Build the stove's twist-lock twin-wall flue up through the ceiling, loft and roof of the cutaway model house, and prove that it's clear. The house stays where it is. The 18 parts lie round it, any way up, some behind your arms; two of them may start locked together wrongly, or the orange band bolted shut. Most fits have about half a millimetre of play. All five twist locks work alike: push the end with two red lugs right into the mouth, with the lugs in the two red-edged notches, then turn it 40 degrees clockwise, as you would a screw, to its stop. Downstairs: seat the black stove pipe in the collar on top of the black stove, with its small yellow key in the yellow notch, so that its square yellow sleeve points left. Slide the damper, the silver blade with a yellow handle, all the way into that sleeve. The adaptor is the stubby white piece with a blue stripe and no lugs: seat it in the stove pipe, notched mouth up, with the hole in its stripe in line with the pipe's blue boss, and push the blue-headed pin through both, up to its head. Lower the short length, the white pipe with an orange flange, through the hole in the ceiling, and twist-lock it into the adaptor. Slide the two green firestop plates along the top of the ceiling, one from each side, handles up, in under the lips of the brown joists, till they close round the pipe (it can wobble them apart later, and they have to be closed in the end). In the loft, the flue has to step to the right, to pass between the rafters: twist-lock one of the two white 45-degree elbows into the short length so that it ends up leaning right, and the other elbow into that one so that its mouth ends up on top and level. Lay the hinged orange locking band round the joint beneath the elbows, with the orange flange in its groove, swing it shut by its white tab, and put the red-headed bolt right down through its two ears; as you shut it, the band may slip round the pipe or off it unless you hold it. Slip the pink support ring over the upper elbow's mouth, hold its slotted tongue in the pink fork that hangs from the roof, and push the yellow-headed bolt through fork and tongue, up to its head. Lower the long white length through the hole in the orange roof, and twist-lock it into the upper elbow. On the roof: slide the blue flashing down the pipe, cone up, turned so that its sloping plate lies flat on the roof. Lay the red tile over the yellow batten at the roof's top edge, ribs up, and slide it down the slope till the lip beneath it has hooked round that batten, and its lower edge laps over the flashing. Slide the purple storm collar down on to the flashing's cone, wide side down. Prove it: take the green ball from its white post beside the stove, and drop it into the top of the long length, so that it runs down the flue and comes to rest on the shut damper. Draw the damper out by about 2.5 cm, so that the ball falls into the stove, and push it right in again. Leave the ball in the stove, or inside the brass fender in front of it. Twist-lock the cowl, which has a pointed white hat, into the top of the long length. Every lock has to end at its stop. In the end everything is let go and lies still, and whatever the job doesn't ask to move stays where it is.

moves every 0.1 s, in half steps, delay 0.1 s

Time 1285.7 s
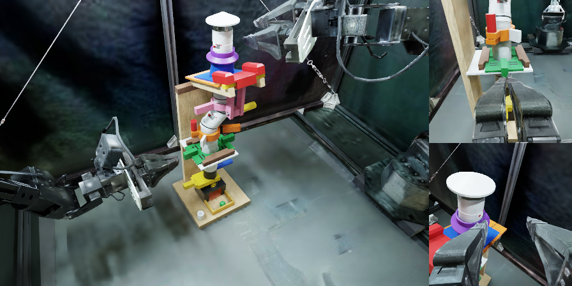C542 R515554386414521546542480588047 L481612362585499552552499415000

R502520534507494499500
R505524537507492499500
R505528537507490499500
R503538537508486497500
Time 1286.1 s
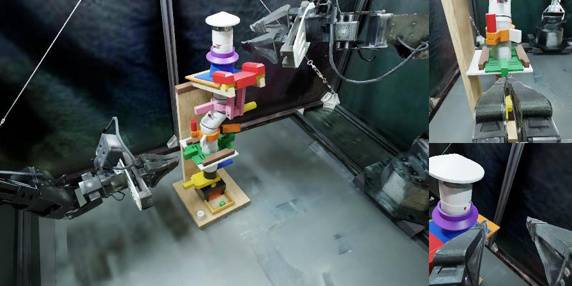C542 R515559392412521543537475589047 L481612362585499552552499415000

R501546536508482497500
R499562530507476494500
R499574526505472494500
R496582514501466494500
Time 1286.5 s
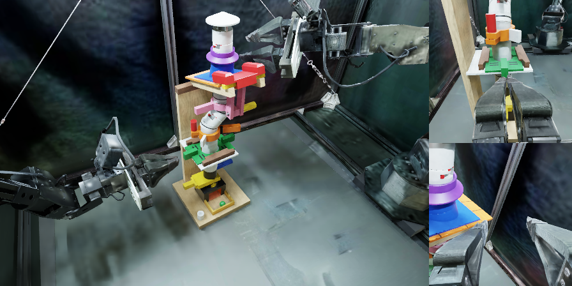C542 R515569398408522532524468592047 L481612362585499552552499415000

R493588506498464495500
R493590492495462496500
R493590486491462496500
R494584475485460500500
